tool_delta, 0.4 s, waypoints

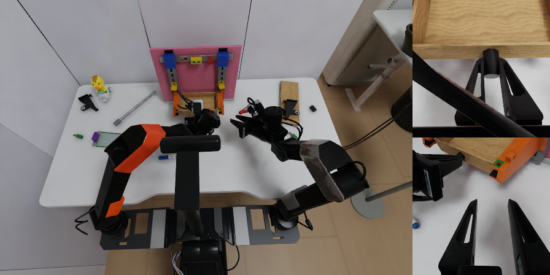R 102 682 466, -66 37 66, 75 21 63, 31. L -41 727 517, -3 49 87, 100 1 3, 16. Camera 806, -1 87 49, 100 1 0

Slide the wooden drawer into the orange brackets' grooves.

R500500500500500500501 L500501491500500500516
